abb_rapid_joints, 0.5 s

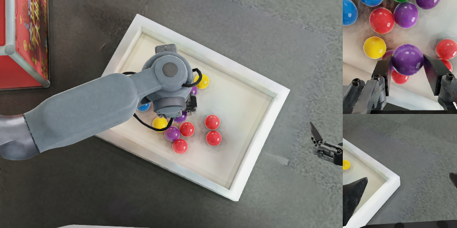R joints -120 49 44 114 33 -3 -7, 310 -340 240, 79 21 -58, 27 -96 1, 101. L joints 31 -70 41 -87 -126 19 -76, 326 -17 106, -3 -9 -100, 16 -98 8, 38. Camera 122 -8 1188, 19 1 -98, 4 -100 0
T_ROB_R: MoveAbsJ [-120.2,48.8,43.6,113.7,33.4,-2.6,-7.5], vmax, fine, tool0;
T_ROB_R: g_MoveTo 101.4;
T_ROB_L: MoveAbsJ [30.7,-69.9,41.4,-86.6,-125.6,19.0,-76.4], vmax, fine, tool0;
T_ROB_L: g_MoveTo 38.0;

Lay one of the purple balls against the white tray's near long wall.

T_ROB_L: MoveAbsJ [26.7,-58.9,52.3,-95.1,-123.6,32.3,-67.4], vmax, fine, tool0;
T_ROB_L: g_MoveTo 32.6;
